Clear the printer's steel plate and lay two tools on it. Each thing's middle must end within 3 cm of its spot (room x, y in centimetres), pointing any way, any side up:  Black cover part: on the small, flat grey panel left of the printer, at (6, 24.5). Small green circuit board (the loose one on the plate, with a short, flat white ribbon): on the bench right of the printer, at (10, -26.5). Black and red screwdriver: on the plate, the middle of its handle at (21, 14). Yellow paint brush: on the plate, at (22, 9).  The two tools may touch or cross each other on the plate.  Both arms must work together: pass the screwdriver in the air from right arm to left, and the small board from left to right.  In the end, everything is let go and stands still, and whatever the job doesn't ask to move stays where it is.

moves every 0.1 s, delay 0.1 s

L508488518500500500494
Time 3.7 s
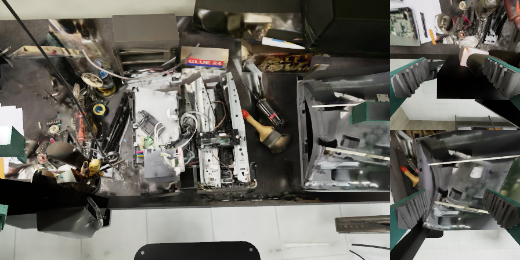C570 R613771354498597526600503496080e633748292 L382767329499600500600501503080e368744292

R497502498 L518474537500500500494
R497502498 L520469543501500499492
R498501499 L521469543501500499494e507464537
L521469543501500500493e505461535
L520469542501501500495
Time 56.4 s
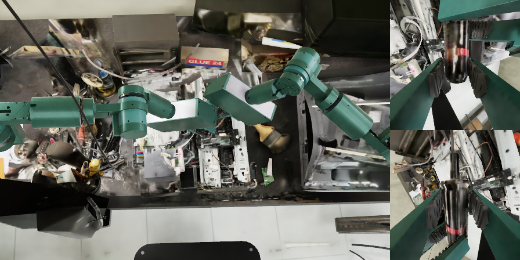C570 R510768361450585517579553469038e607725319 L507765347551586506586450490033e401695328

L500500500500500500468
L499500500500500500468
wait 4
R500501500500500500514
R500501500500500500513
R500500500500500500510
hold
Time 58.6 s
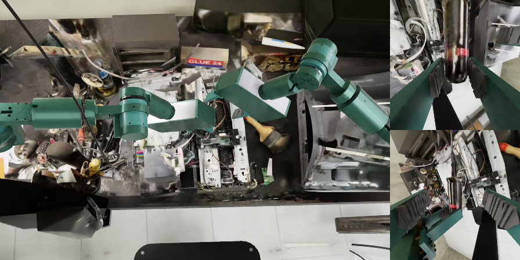C570 R516758360450585518579553470080e612721321 L504770349546588509589454491033e401697328

L420582536511491526490e497532491
L414575534512492527490e497533489
L425557525511495524490e498528489
L451534514507497515490e498518493
L482511505503499505490e498506497
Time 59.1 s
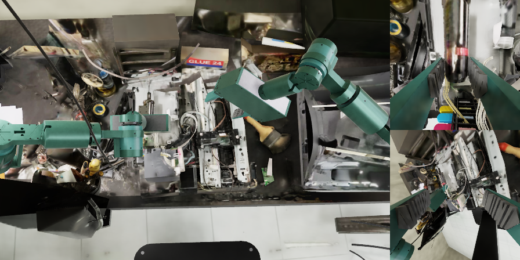C570 R516758360450585518579553469080e612721321 L463807365501595530600499499033e400711323

L497501501
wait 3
L500501500
L500502500
L500503500
L500502499
L500502499
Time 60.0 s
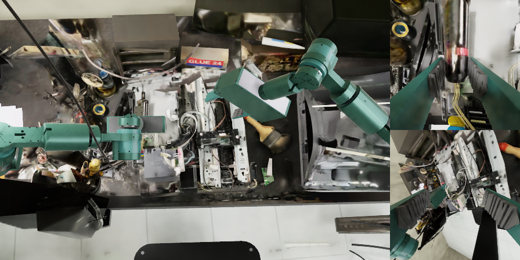C570 R516758360450585518579553469080e612721321 L461809366499595532600501500033e400712323

L500503500
L500503500
L501502500
L500500500
L500500500
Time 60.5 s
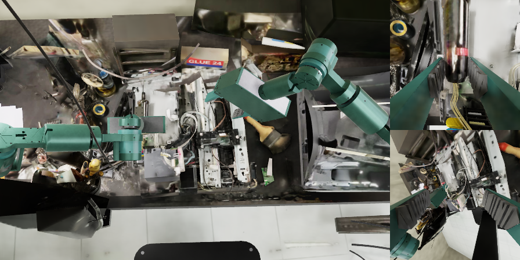C570 R516758360450585518579553469080e612721321 L461809366499595532600501501033e400713322

hold
hold
L500500500500500500514
L500500500500500500512
L500500500500500500509
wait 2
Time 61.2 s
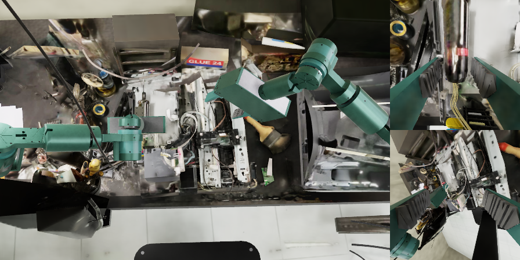C570 R516758360450585518579553469080e612721321 L461809366499595532600501501044e399712323

hold
L500478500
L500455500
L488454505495500500500
L474461510490499501500
L470462510488499502500
L470462510488499502500
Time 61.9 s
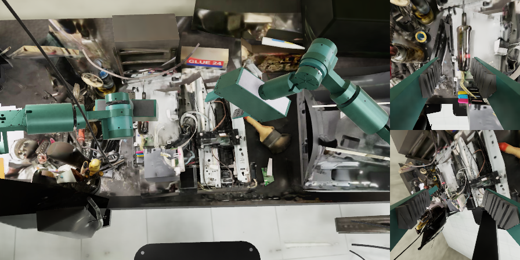C570 R516758360450585518579553469080e612721321 L455790367498598522600502499044e393700327

L471462510488499501500
L471462509488499501500
L471462508488499501500
L472462509488499501500
L485478505493499501500
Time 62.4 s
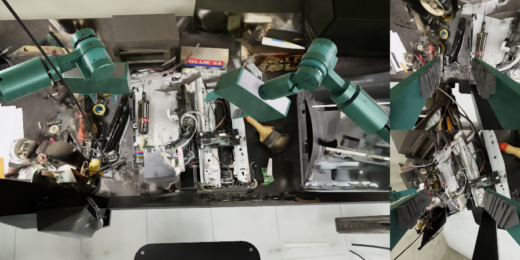C570 R516758360450585518579553469080e612721321 L438770372495600499600505499044e389688329

L498494501
hold
hold
hold
R501501500500499499500e499499500
R503504501501498498500e499499500
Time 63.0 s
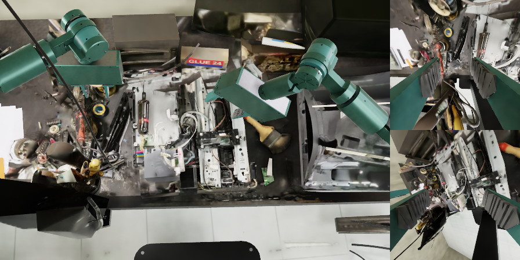C570 R516758360450585518579553469080e612721321 L436765373495600495600505500044e389685330

R505508501502495497500e500500500
R507512502503492495500e500500500
R510515504504491494500e500499500
R513518504504489493500e501500500
R515521504504487491500e501500500
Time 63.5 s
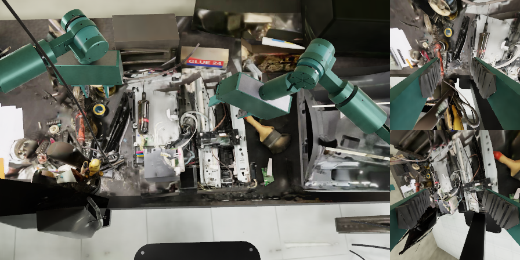C570 R520764361455588516587547484080e612722321 L436765373495600495600505500044e389685330

R516523504504486490500e501499500
R518524504504484490500e502500500
R521525503504483490500e503501499
R523525503504482490500e503501499
R524526503503481490500e503500500
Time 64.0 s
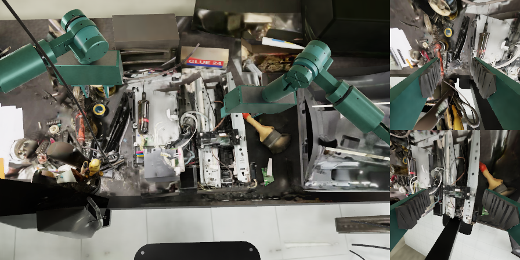C570 R529778363468594512594530515080e613722321 L436765373495600495600505500044e389685330

R525526502502481489500e502500500
R526524502502481489500e502500500
R526523501501481490500e503500500
R526522500500482491500e503500500
R526520500500482492500e503500499
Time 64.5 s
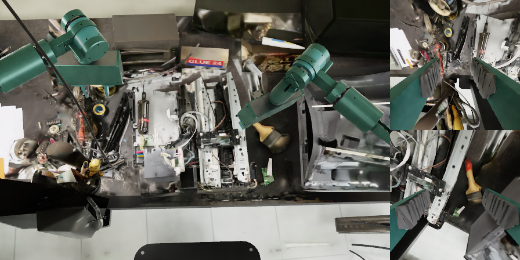C570 R543792364484598507586510551080e614722321 L436765373495600495600505500044e389685330

R524518500499483492500e502500500
R523517499499485493500e501500500
R520514499499487494500e502500500
R517511499498489494500e500500500
R514509499499491496500e500500500
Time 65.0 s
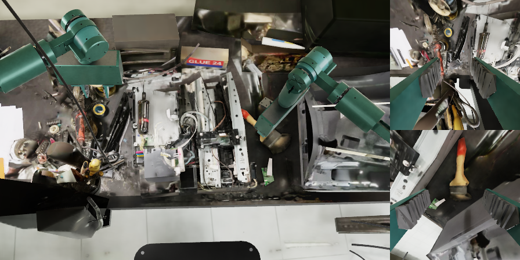C570 R556801364497600503568500574080e615722321 L436765373495600495600505500044e389685330

R510506499499493497500e502500500
R506504499499496498500e500500500
Re500500500
hold
hold
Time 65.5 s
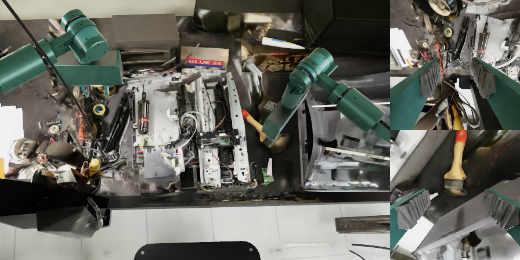C570 R560804363501600501561498579080e614722321 L436765373495600495600505500044e389685330

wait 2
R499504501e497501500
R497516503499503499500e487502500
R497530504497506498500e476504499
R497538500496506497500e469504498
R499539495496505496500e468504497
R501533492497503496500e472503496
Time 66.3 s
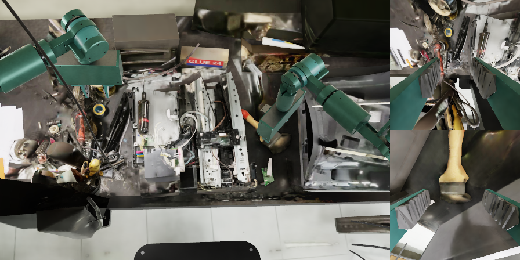C570 R561817364505600497567499574080e606723320 L436765373495600495600505500044e389685330

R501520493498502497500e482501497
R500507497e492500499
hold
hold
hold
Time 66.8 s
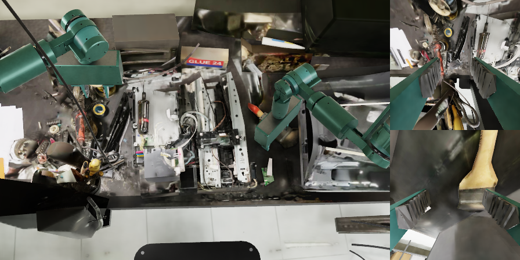C570 R562825362509599494569498572080e599724319 L436765373495600495600505500044e389685330

hold
R497496513504498505500e510500501
R492486538510494513500e528498504
R494482541511494514500e529496504
R500490519505498506500e517498502
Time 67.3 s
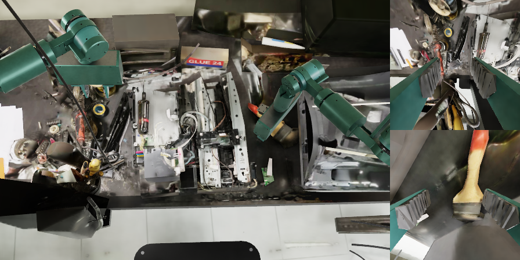C570 R558821371497600503564500576080e604723320 L436765373495600495600505500044e389685330

R502498503
hold
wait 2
R499506504501500502500e500501499
R497515513504498505500e498502499
R498515514504498505500e497501499
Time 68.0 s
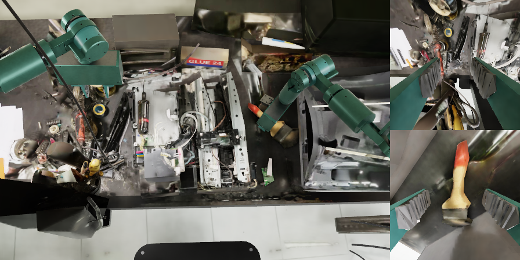C570 R558821377491599508563499578080e607722320 L436765373495600495600505500044e389685330

R499507506e498501500
hold
hold
hold
hold
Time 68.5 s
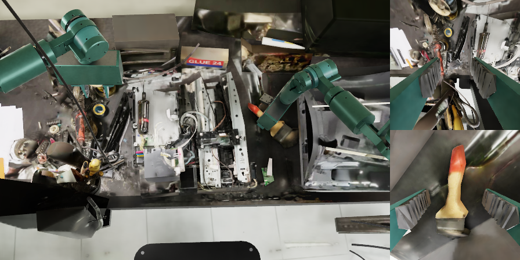C570 R558824380488599510562499578080e606723320 L436765373495600495600505500044e389685330

R500505499e498502499
R499515497e492503497
R499517496e491503497
R499508498e495502499
hold
hold
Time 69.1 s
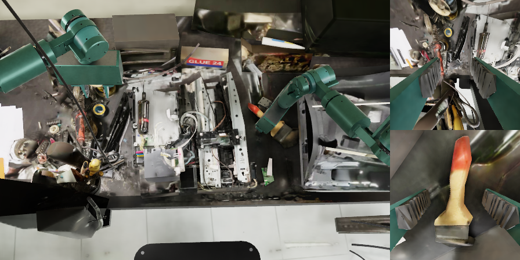C570 R557828379488599510562500578080e603724319 L436765373495600495600505500044e389685330

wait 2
R500501500
R500502500
R500502500
R500502500
hold
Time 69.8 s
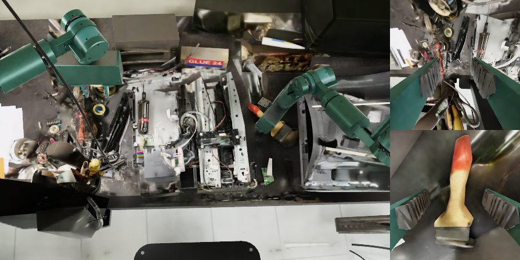C570 R557829379488599510562500578080e603724319 L436765373495600495600505500044e389685330

R499502500
R499502500
R499502501
R500502501
R500502500
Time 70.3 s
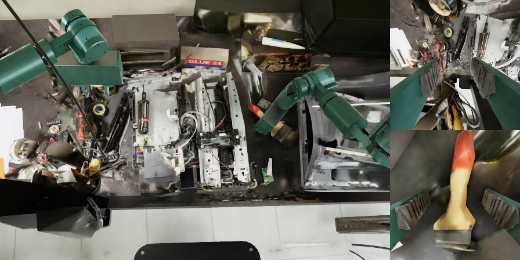C570 R557831378488599510562500578080e601724319 L436765373495600495600505500044e389685330

R499502500
R500500500
R500500500
hold
hold
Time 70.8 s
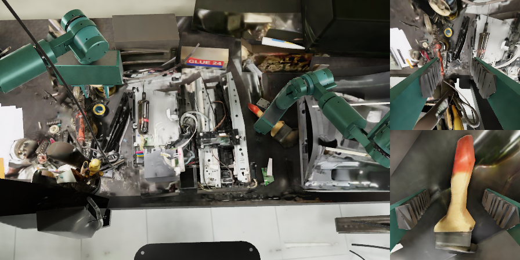C570 R556831379487599510562500578080e600724319 L436765373495600495600505500044e389685330

hold
R500500500500500500495
R500500500500500500495
R500500500500500500493
R500500500500500500493
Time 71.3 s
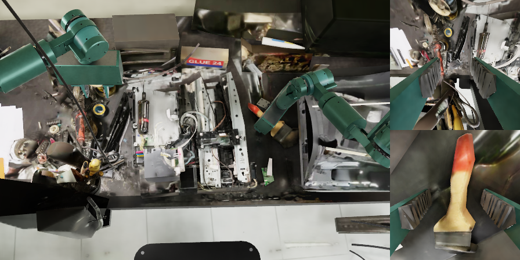C570 R556831379487599510562500578074e600724319 L436765373495600495600505500044e389685330

R500500500500500500493
R500500500500500500493
R500500500500500500493
R500500500500500500493
R500500500500500500493
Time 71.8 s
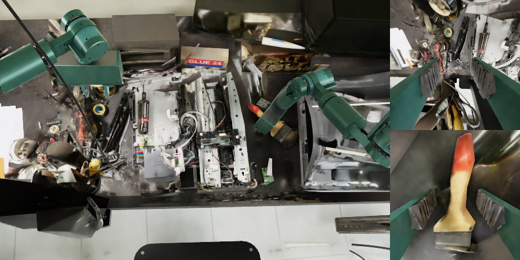C570 R556831379488599510562499578060e600724319 L436765373495600495600505500044e389685330

R500500500500500500493
R500500500500500500493
R500500500500500500493
R500500500500500500495
R500500500500500500495
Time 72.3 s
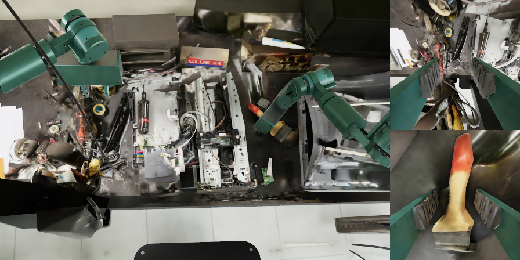C570 R557831379488599511562499578055e600724319 L436765373495600495600505500044e389685330

R496500500500508500507
R493500500500515500500
R491500500500516500500
R489500499500516500507
R489499499500516500500
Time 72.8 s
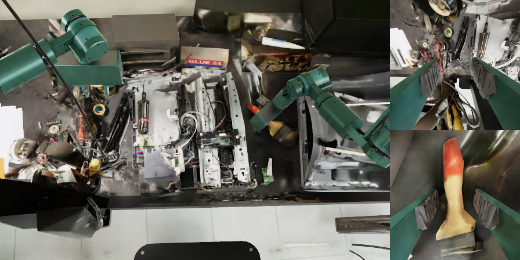C570 R555830381490599514575498567052e599723319 L436765373495600495600505500044e389685330

R500500500500500500507
R500500500500500500500
R493508487497501502507
R495504490
R505501497499500500507
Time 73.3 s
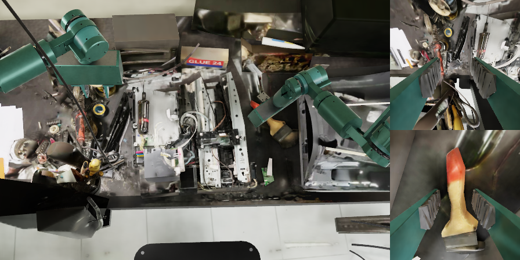C570 R556829382492598516582497558047e599723319 L436765373495600495600505500044e389685330

R504501498
R501500498500501500507
R501499499
R501499499499500500507
R501499499
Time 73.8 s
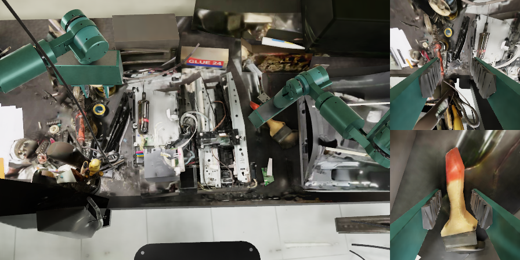C570 R556829382491598516582498558043e600724319 L436765373495600495600505500044e389685330

R501500500500500500507
hold
R500500500500500500507
hold
R499499499500501500514
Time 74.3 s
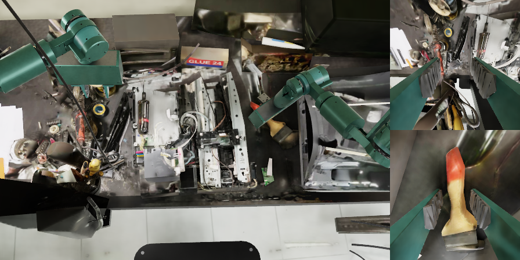C570 R556829381491598515582499558041e600724319 L436765373495600495600505500044e389685330

R498497500500501500514
R499499500500500500507
hold
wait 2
R495500508504500503500e506504498
R486499521512501510500e521512493
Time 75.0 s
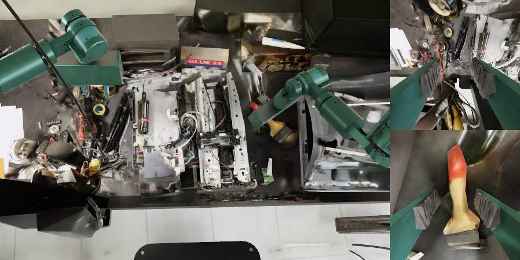C570 R555829381490598516582499557054e601724319 L436765373495600495600505500044e389685330

R486497521513501512500e526514491
R497499508506500505500e514507495
hold
hold
hold
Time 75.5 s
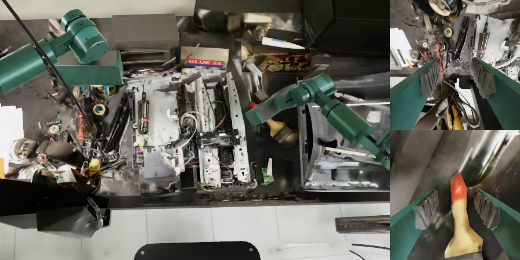C570 R550828387479594528582501557054e607728317 L436765373495600495600505500044e389685330

hold
R500501501
R500501502
R499501502
R499501502
R499501501
R500501502
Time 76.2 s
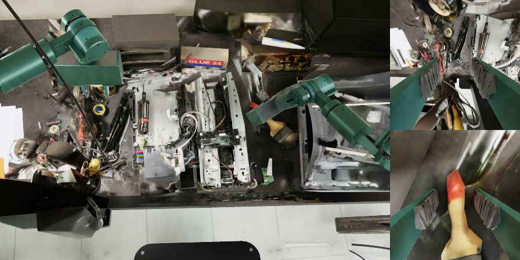C570 R552830387480594527583501556054e606728317 L436765373495600495600505500044e389685330

R500502502
R499501502
R499501502
R499501502
hold
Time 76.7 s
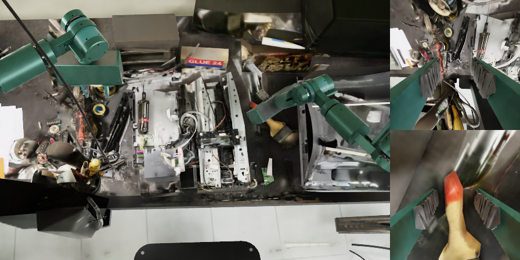C570 R552830388480594527583501556054e605728317 L436765373495600495600505500044e389685330

R500501500
R500502500
R499502500
R499502500
R500503500
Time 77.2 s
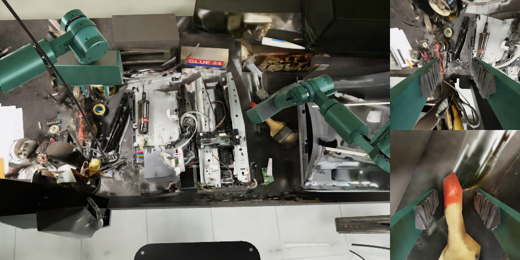C570 R552831389480594528583501556054e603728317 L436765373495600495600505500044e389685330

R500500500
R500500500
hold
hold
hold
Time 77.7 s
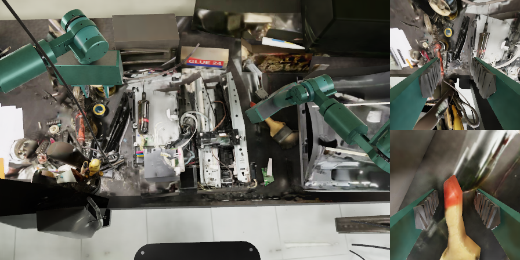C570 R551831389480594528583501556054e603727317 L436765373495600495600505500044e389685330

R500499500
R500499500500500500495
R500500500500500500495
R500500500500500500493
R500500500500500500493
R500500500500500500493
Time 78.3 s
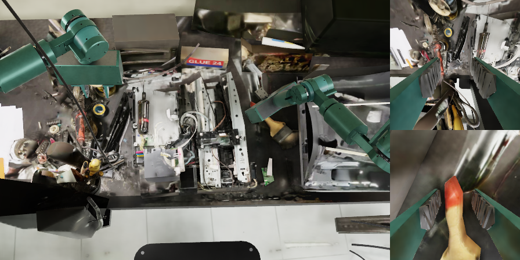C570 R551830389480594528583501556046e603727317 L436765373495600495600505500044e389685330

R500500500500500500493
R500500500500500500493
R500500500500500500493
R500500500500500500493
R500500500500500500495
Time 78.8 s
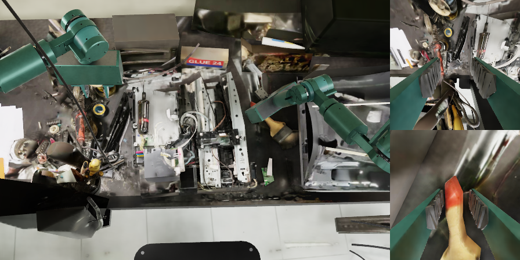C570 R551830389480594528583501556038e603727317 L436765373495600495600505500044e389685330

R500500500500500500507
hold
hold
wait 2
R500499501500501500500
R500498501500502500500
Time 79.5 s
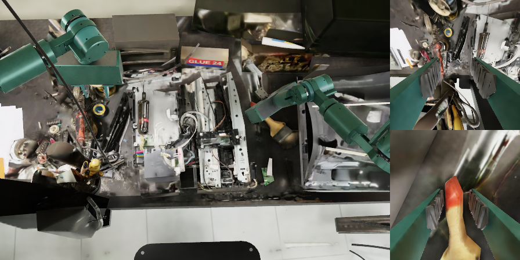C570 R551830389480594528583501556038e603727317 L436765373495600495600505500044e389685330

R500497500500503500500
R500498500
R500498500500502500500
R500498501
R500498501500502500500
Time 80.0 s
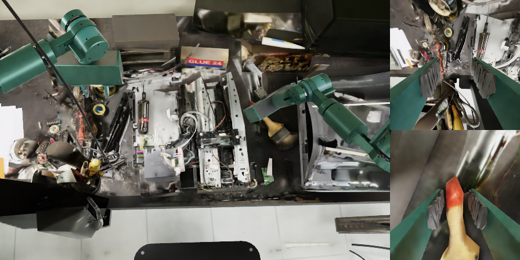C570 R550829389480594529585502553037e603727317 L436765373495600495600505500044e389685330

R499498501500506500500
R500499502500508500500
R499499502500508500500
R499500502500509500500
R499500501500505500500
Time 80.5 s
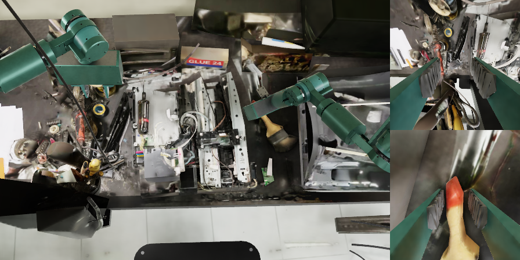C570 R551829390484594531591502541037e602727317 L436765373495600495600505500044e389685330

R499500501500504500500
R499500502500507500500
R498499502500508500500
R498499502500509500500
R499500501500505500500
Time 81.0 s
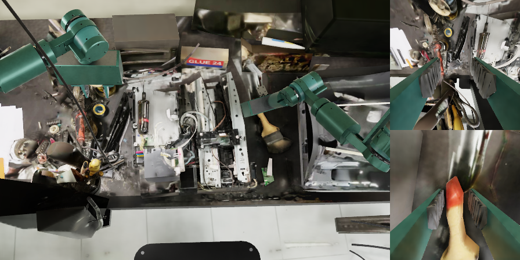C570 R551829391488594532596502528036e599726317 L436765373495600495600505500044e389685330

R499500501500505500500
R500499502500508500500
R499499502500508499500
R498499503500509500500
R498499501500505500500
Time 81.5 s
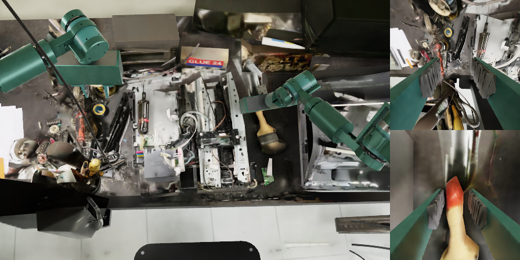C570 R551829391494594533599501514036e595724318 L436765373495600495600505500044e389685330

hold
hold
hold
hold
R500500500500500500518
R499500500500500500518
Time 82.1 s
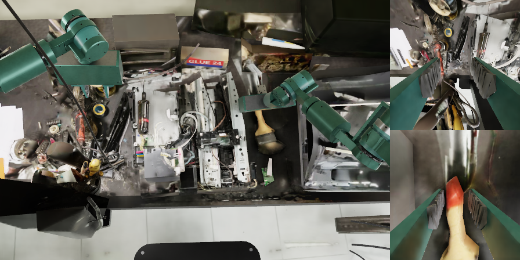C570 R551829392495594533599501512040e593724318 L436765373495600495600505500044e389685330

R499500500500500500510
hold
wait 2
R501488497
R502476495
R504484494499499500526
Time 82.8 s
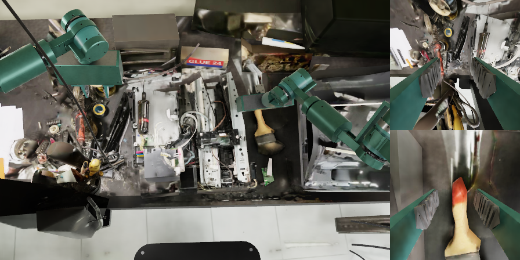C570 R548825391494594534599502512054e596724318 L436765373495600495600505500044e389685330

R505494494498499500526
R504497495498499500517
R503497495498499500506
R503497495
R502498496498500499500
